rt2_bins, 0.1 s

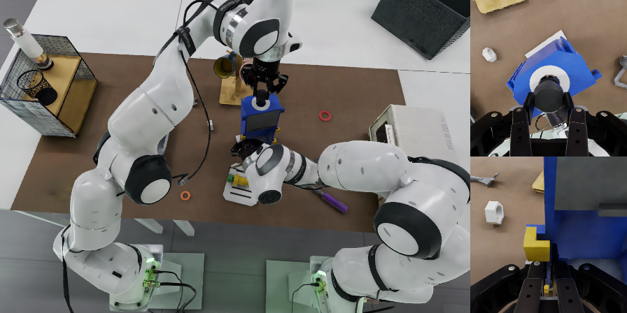R 475 -1 81, 82 26 -50, 30 -95 1, 7. L 516 -49 320, -6 1 -100, -28 -96 1, 40. Camera -40 12 1045, 41 1 -91, 6 -100 1

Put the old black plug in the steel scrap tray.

0 127 129 128 128 128 128 118 128 128 128 128 128 128 255
